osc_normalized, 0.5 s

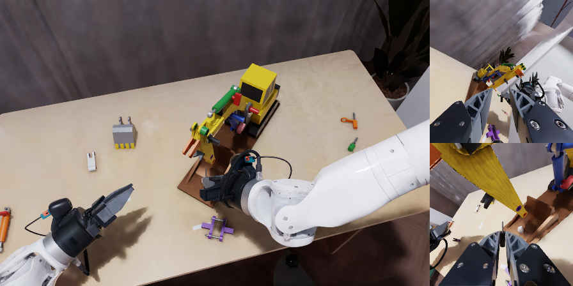R 413 -1 127, 65 47 -59, 22 -86 -45, 9. L 410 177 160, 46 -87 18, -64 -18 75, 29. Camera 84 62 819, 52 -12 -84, -23 -97 0

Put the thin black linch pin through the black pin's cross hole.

[0.052, 0.243, 0.108, 0.510, -0.082, -0.195, 1.00, 0.000, -0.001, 0.001, -0.002, 0.002, 0.001, 0.33]
